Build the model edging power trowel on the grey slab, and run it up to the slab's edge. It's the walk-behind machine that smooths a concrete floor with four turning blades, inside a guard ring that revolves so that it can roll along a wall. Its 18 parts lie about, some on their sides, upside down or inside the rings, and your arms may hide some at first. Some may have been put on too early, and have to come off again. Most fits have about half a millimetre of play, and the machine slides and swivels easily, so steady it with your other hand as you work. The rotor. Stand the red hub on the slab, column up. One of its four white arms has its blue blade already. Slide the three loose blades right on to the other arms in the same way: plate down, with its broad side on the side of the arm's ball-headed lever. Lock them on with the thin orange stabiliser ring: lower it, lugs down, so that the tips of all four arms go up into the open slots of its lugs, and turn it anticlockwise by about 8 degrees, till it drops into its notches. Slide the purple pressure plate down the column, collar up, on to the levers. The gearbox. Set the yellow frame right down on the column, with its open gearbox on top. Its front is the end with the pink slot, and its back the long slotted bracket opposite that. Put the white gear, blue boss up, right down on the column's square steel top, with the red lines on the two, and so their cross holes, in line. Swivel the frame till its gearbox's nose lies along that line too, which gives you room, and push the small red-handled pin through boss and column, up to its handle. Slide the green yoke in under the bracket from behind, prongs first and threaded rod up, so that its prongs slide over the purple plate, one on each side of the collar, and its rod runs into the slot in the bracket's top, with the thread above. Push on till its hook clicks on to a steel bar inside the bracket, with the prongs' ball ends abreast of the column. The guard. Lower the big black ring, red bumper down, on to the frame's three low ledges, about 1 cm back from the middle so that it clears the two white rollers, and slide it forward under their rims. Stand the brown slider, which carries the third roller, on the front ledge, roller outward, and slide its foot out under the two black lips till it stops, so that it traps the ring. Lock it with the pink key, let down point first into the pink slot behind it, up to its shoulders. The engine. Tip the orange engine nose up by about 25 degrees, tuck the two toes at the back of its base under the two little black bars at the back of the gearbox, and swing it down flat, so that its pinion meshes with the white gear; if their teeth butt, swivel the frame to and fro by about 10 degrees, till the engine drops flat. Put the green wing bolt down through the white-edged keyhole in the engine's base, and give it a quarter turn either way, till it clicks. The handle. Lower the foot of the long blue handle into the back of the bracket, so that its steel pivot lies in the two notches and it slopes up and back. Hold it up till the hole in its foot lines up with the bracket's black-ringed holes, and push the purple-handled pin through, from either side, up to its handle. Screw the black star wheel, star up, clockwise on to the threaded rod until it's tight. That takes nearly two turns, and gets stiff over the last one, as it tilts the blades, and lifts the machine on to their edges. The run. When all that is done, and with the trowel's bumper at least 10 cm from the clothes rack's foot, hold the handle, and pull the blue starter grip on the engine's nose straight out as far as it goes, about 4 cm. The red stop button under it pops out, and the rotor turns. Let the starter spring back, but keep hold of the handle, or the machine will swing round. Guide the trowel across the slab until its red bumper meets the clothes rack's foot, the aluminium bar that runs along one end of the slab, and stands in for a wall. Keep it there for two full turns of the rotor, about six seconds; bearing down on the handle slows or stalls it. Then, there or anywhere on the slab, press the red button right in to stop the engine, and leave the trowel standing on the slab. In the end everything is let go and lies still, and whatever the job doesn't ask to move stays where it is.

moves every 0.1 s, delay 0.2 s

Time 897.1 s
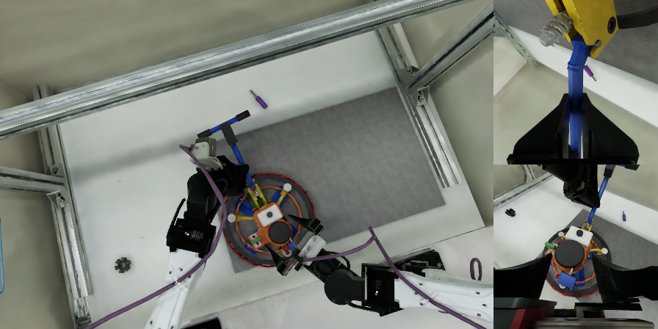C579 R518703251425526561563499578085 L498704291538549578419559502013

R503494495
R509489489500499502500
R513486484
R518481481
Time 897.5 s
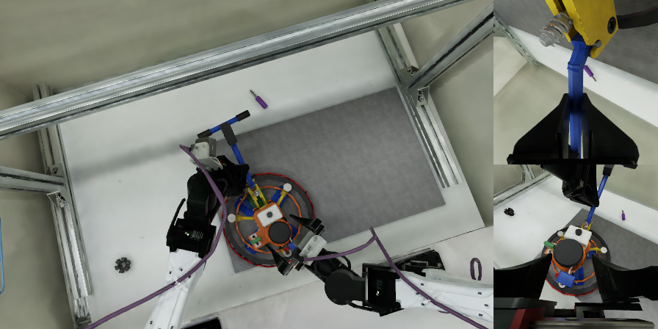C579 R519702251426526562564499577085 L498704291538549578419559502013

R522480481
R520479487
R515476492500501497500
R507480500500501496500
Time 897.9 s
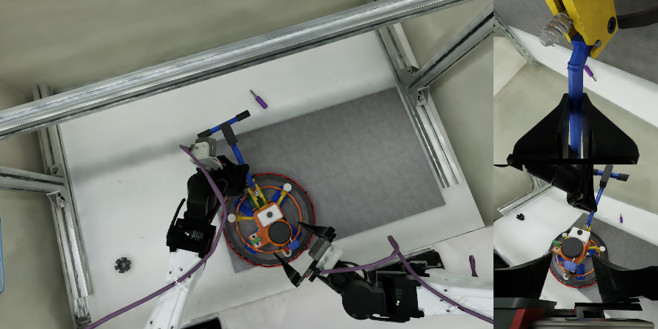C579 R523694246424523560562502578085 L498704291538549578419559502014

R504489505500501495500
R500498519499501494460
R497501531498501494460
R495502526498499495460
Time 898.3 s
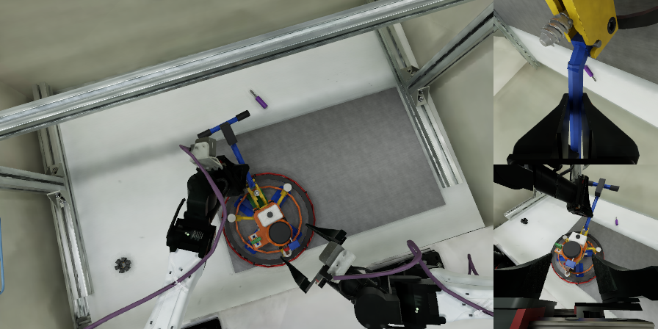C579 R526686246425523562564502577080 L498704291538549578419559502014

R491503525498496495487
R488505524498494494491
R487504533498495494500
R488503526499495496500
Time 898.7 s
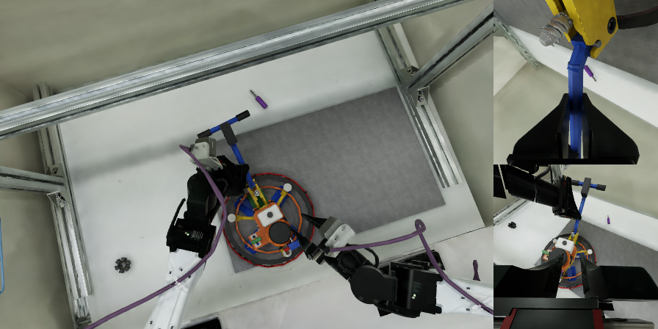C579 R527686257430527566569503573035 L498704291538549579419559502014

R487505524499493496500
R485505525498493497500
R484503536498495498500
R485500529499495499500
